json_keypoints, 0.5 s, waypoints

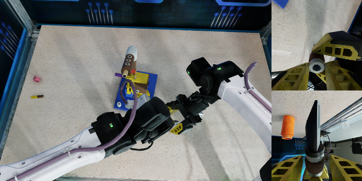R 226 -68 181, -40 65 -65, -86 -51 2, 41. L 217 -50 197, 32 -56 -77, 38 -66 64, 23. Camera 34 34 826, 43 1 -90, 4 -100 1
{"right": {"points": [273.4, -146.0, 259.3, 252.5, -52.6, 180.6, 199.5, -83.8, 181.7]}, "left": {"points": [178.2, 16.7, 289.1, 225.0, -64.7, 211.3, 208.4, -35.9, 183.4]}}

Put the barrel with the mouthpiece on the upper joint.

{"right": {"points": [273.4, -145.7, 259.3, 253.8, -51.8, 181.0, 200.4, -82.8, 181.5]}, "left": {"points": [178.2, 16.7, 289.1, 220.5, -56.9, 203.8, 212.9, -43.6, 190.9]}}
